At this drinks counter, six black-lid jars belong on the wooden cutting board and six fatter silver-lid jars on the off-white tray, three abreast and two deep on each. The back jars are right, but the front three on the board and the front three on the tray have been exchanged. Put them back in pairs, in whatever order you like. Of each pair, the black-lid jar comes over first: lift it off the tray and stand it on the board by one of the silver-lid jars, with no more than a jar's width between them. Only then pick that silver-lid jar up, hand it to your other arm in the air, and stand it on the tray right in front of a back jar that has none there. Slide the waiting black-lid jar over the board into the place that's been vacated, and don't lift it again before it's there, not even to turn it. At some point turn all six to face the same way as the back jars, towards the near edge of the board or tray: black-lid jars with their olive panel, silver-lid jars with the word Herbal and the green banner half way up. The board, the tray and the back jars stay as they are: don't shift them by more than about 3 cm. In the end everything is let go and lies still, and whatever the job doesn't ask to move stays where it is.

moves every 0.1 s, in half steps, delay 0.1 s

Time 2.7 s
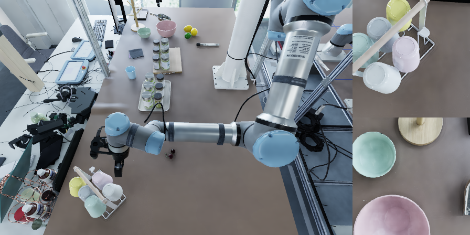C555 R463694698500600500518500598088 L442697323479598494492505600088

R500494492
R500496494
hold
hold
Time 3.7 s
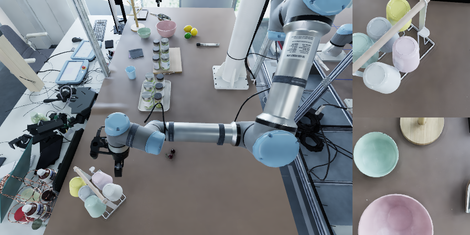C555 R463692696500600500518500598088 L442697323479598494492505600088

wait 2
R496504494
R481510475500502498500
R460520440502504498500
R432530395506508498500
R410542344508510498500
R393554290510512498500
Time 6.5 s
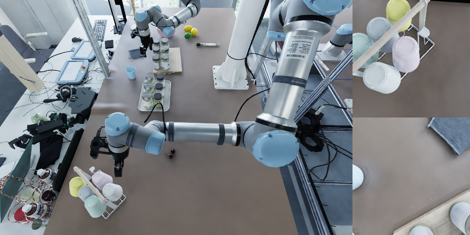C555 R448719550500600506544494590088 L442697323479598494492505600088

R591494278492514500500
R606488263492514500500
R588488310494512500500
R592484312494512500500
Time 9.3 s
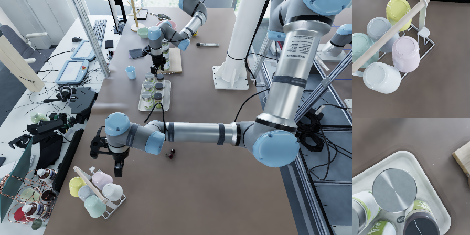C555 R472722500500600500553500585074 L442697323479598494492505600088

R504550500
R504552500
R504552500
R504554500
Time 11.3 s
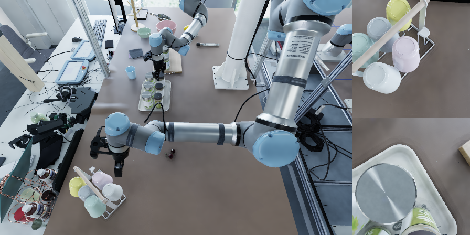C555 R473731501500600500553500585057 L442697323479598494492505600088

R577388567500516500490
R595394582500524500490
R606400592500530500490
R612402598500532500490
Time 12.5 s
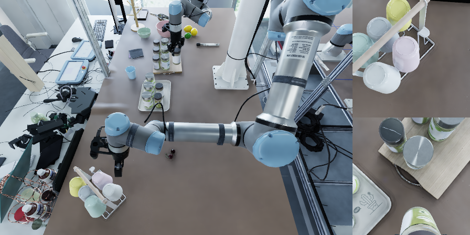C555 R502699527500600500575500566057 L442697323479598494492505600088

R506498502
R504498500
hold
hold
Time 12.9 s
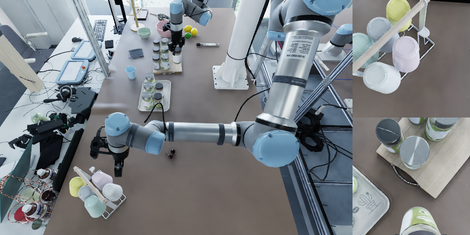C555 R503698527500600500575500566057 L442697323479598494492505600088

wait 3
R498502502
R496508508500506500490
R495516520500514500490
R491526536500526500490
R490534552500536500490
R487538569500548500490
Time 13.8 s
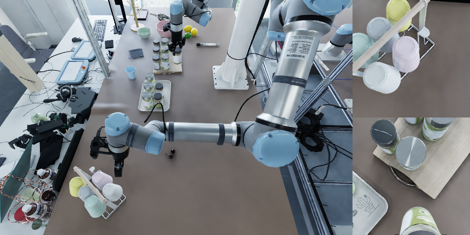C555 R503700529501600500578499562057 L442697323479598494492505600088

R485546583500558500490
R484552597500566500490
R485556611500574500490
R487558623500580502490
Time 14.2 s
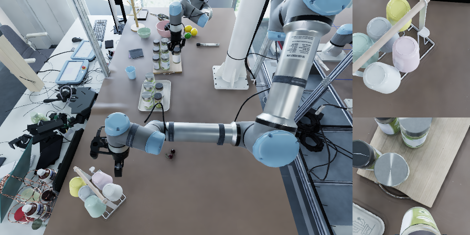C555 R502706538501600500590499543057 L442697323479598494492505600088

R489558633500586502490
R492558640500592502490
R494556646500594500490
R498552650500598500490
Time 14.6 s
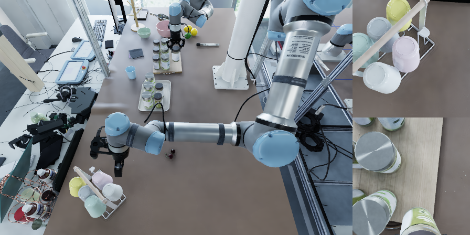C555 R501713553500600500600500509057 L442697323479598494492505600088

R502548652500598500490
R506542654500600500490
R510536652500598500490
R512530650500598500490
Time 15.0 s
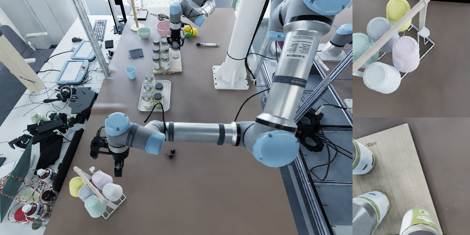C555 R501719571500600500595500469057 L442697323479598494492505600088

R516526643500594500490
R518520637500590502490
R519516629500584502490
R521512619500578502490
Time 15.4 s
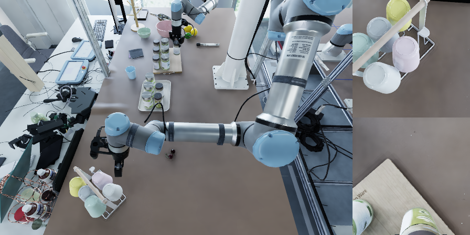C555 R503723589501600500576500435057 L442697323479598494492505600088

R520508607500570500490
R520504593500562500490
R517502577498554500490
R515500561498544500490
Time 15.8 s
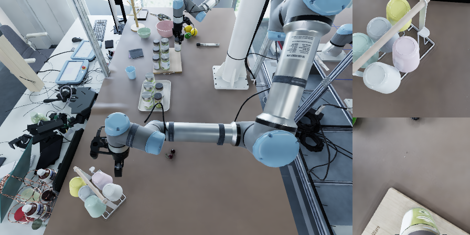C555 R505725601500600501556500417057 L442697323479598494492505600088

R510498544498532500490
R505498528500520500490
R503496516500512500490
R500496508
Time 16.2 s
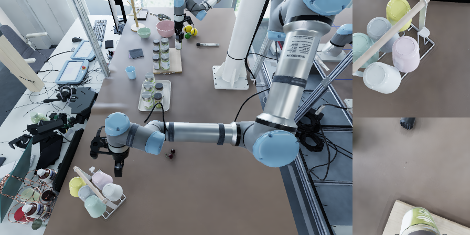C555 R507725608501600500540500408057 L442697323479598494492505600088

R500496504
R500498504
hold
hold
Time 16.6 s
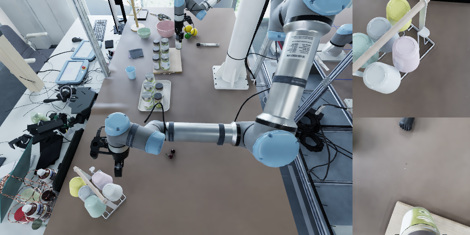C555 R507725608500600500538500408057 L442697323479598494492505600088

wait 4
R488506498
R478510497
R468516497
R462522498
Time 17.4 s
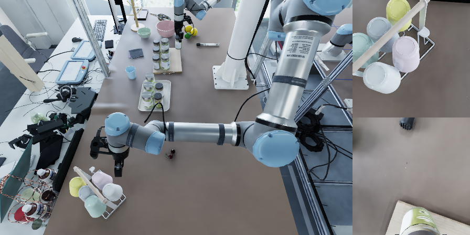C555 R506725609500600500538500408057 L442697323479598494492505600088

R458524498
R456526498
R460524498
R470524499
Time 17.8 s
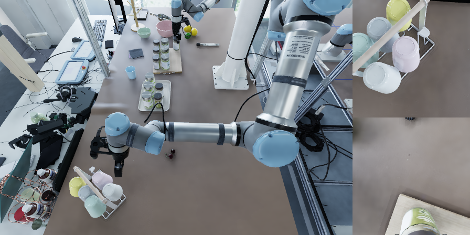C555 R501727608500600500538500408057 L442697323479598494492505600088

R480524499
R490522500
R494518500
R498514500500500500517
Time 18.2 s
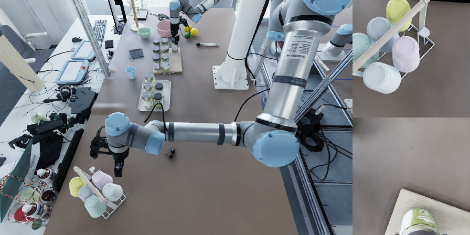C555 R498730608500600500538500408057 L442697323479598494492505600088

R500510500500500500517
R500508500500500500517
R502506500500500500517
R502480500500500500515
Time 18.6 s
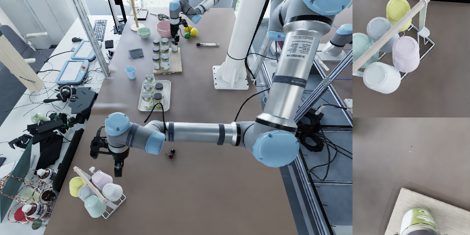C555 R498731608500600500538500408067 L442697323479598494492505600088

R502456500
R480424499502482500512
R458398498500466500512
R458414496500428500512
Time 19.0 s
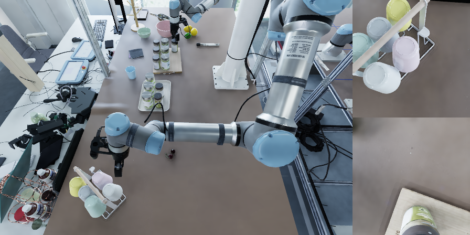C555 R498727608500600500540500408074 L442697323479598494492505600088

R466436497500396500511
R480460499500370500500
R490478498500354500500
R494488498500346500500
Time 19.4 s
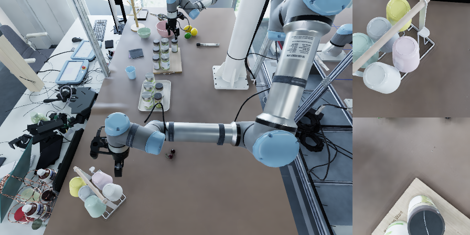C555 R494719608500600500571500430086 L442697323479598494492505600088

R496492498500342500500
R498494500500340500500
R498496500500340500500
R498496500498340500500
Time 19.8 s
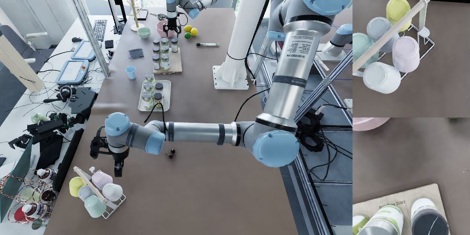C555 R493718608500600500599500488086 L442697323479598494492505600088

R498496500498338500500
R466474497498360500500
R432452497500382500500
R400432494500404500500
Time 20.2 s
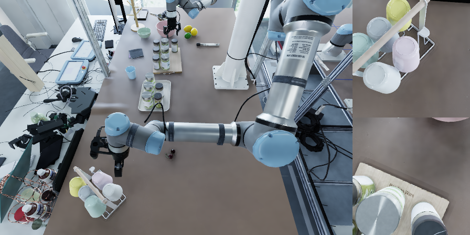C555 R492717608500600500586500550086 L442697323479598494492505600088

R380418493500418500500
R402434494500442500500
R430452497500462500500
R460470498500480500500
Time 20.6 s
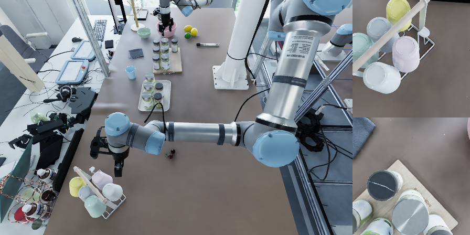C555 R480709607500600500563500577086 L442697323479598494492505600088

R478484499500490500500
R490490500
R494496500
hold
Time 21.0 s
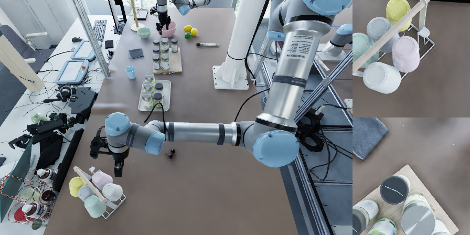C555 R476707607500600500558500582086 L442697323479598494492505600088

hold
R504502500
R504502500
R504502500
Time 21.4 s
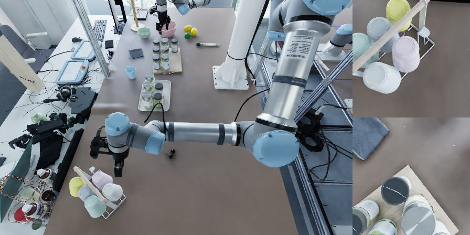C555 R476706607500600500558500582086 L442697323479598494492505600088

R504502500
hold
hold
hold
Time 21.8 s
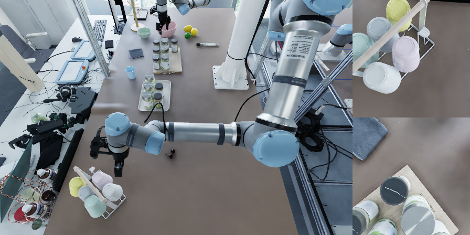C555 R476706607500600500558500581086 L442697323479598494492505600088

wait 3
L493502518
L477508569500498498500
L456518648500498494500
L440530747500496492500
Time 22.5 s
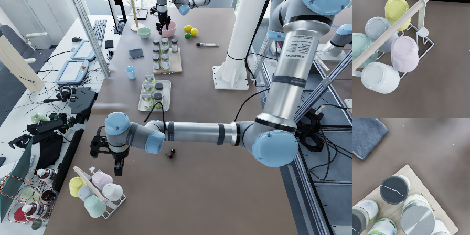C555 R476707607500600500558500582086 L441697325480598494492505600088

L449526720500498492500
L454538800500496490500
L470530733500498492500
L485542819500496490500
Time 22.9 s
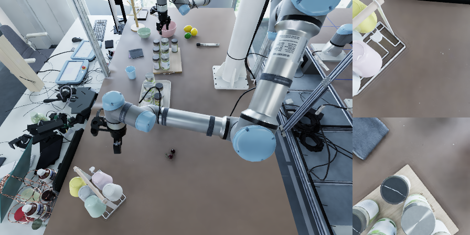C555 R476706606500600500558500582086 L435701353483598493491505599088

L494534750500496494500
L522546843502494492500
L525536769502496494500
L524526705
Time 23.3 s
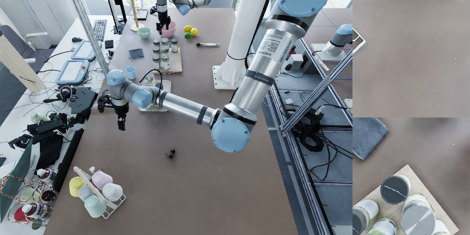C555 R476707607500600500558500582086 L433705387487599493489506599088

L559534780502496492500
L553526718502498494500
L601532822504494492500
L587524757504496494500
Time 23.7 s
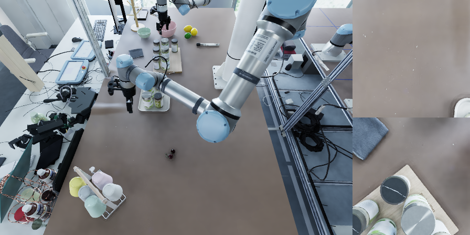C555 R476706607500600500558500582086 L438709417490599493488505599088

L570518695502496496500
L614518752504496492500
L594512694504496494500
L649510768506494492500
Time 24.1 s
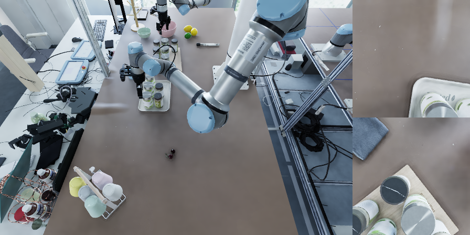C555 R476706607500600500558500581086 L449712446492600494486504599088

L621506709506496494500
L662500748508494492500
L628498685506496494500
L652492700506494492500
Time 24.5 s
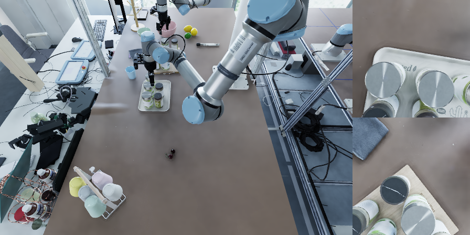C555 R476706607500600500558500581086 L465713474496600497484503599088

L654486688506494492500
L637486659506494492500
L601488614504496494500
L563490569
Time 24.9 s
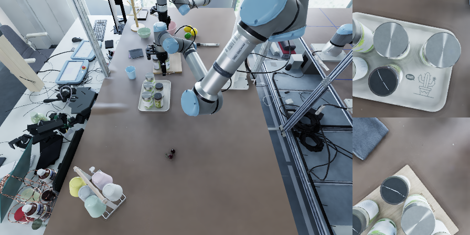C555 R476706607500600500558500581086 L482713496499600499481501598088

L534494537
L517496519
L508498510
L504498506
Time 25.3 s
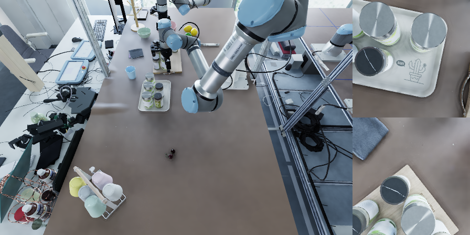C555 R476706607500600500558500581086 L487712502500600499481501598088

L502498504
hold
hold
hold
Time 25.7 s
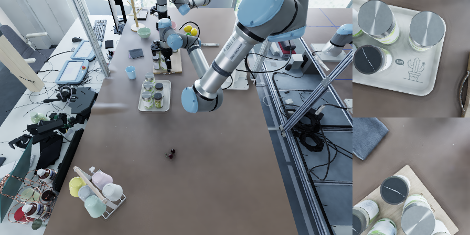C555 R476706607500600500558500581086 L488712503501600500481500598088

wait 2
R500508500 L498500498499500514500
R502516500 L496500498495500526500
R502524500 L496500498494500538500
R504532500 L496502496492500546500
R504534498 L496500498490500550500
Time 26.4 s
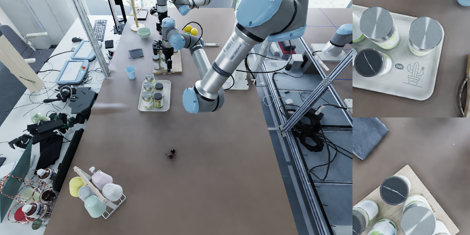C555 R476708607500600500558500582086 L488711503492600498481500598088

R504536498 L496500498490500550500
R504538498 L496500498490500552500
R502540500 L498498498490500552500
R502542500 L498498498490500552500
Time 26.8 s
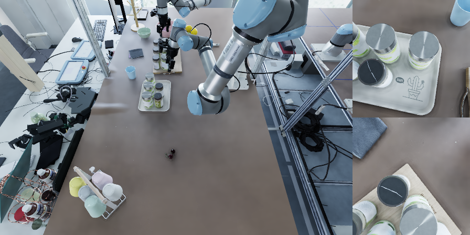C555 R476712606500600500558500582086 L487712503471595494481500598088

R502542500 L498498498490500552500
R502544500 L498498498490500552500
R502544500 L496498498490500552500
R502544500 L498498498490500552500
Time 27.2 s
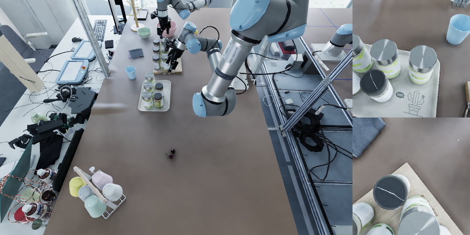C555 R477716606500600500558500582086 L487711503451586490481500598088

R502544500 L498496498490500552500
R500544500 L498496498490500552500
R500544500 L498496498490500554500
R500544500 L498498498490500554500
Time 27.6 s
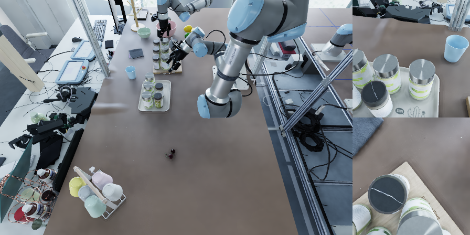C555 R477721606500600500558500582086 L486711503433573487481500598088

R502544500 L498498498490500554500
R502538500 L498498498490500552500
R502534500 L500498500488500553500
R502526500 L500500498492500540500
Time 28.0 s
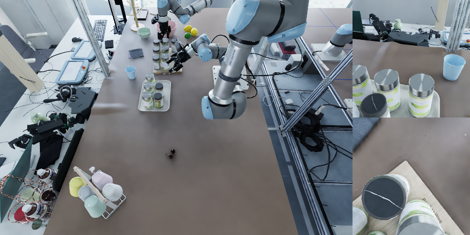C555 R477726606500600500558500582086 L486710503418555484480499598087

R502520500 L502502498493500526500
R500512500500500500460 L502502498497502516500
R500504500500500500460 L502504498498502508500
R500500500500500500460 L500504498
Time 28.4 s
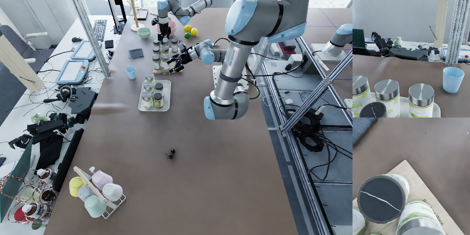C555 R477728606500600500558500582086 L486710503412543483481500598087

L500504498
R502496500500500500460 L500504498
R502496500500500500460
R502484500500500500460
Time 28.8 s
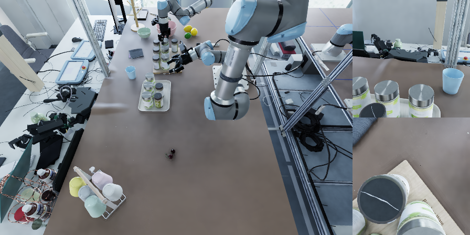C555 R477728606500600500558500582065 L486710503411542483481499598087

R500472500500500500460
R500462500
R498460500
R498456498500502500490
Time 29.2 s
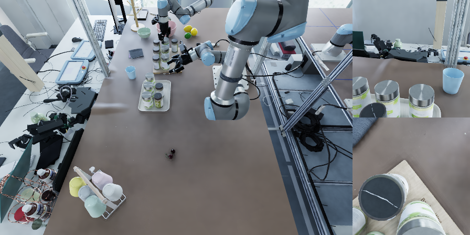C555 R477726607500600500558500581065 L486710502411542483481500598087

R498454498500506500490
R498452498500508500490
R498450498500510500490
R498448498500510500490
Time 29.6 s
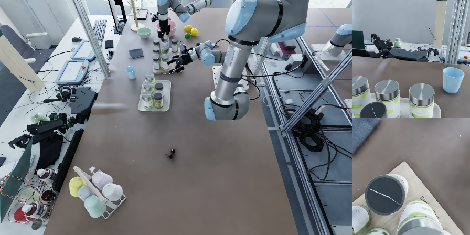C555 R477721607500600500559500580065 L486710502411542483481500598087

R498448498500512500490
R498446498500512500490
R498456498500510502490
R498456498500510502490
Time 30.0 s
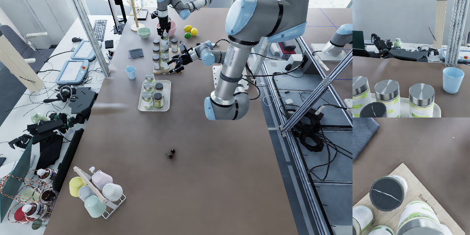C555 R477715607501600500563499578065 L486710502411542483481500598087

R498456498500510502490
R498452498500510500490
R498450498500510500490
R500448498498510500490
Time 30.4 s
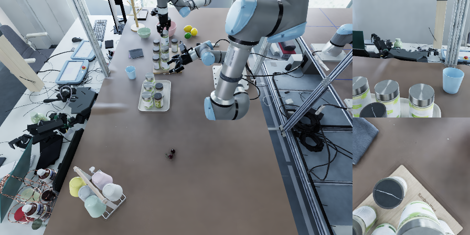C555 R477710607500600501566499575065 L486710502411542483481500598087

R500448498498510500490
R500448498498512500490
R498456498500510500490
R498460490500510500490
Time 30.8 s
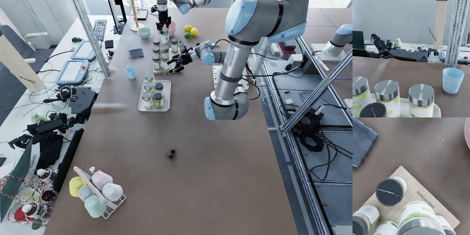C555 R477704607500600500569500572065 L486710502411542483481500598087

R497462482500510500490
R497462474500510502490
R497460470500512502490
R497460468500512502490
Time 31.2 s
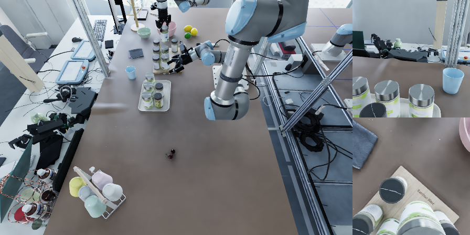C555 R477700605501600500572499569065 L486710502411542483481500598087

R497460466500512500490
R497460466500512500490
R497464464500512500490
R498466462500512500490
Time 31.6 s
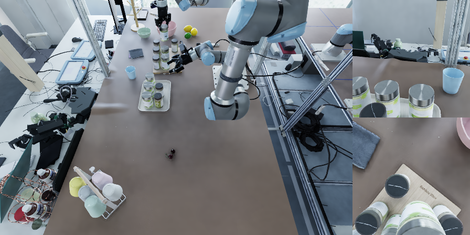C555 R477696601500600500576499565065 L486710502411542483481500598087

R498468460500512500490
R498468458500510500490
R498470456500510500490
R500472456500510500490
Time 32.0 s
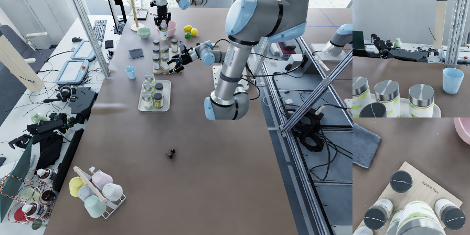C555 R476692597500600500579499562065 L486710502411542483481500598087

R500472458500510500490
R499478464500510500490
R499480466500508500490
R499482468500508500490
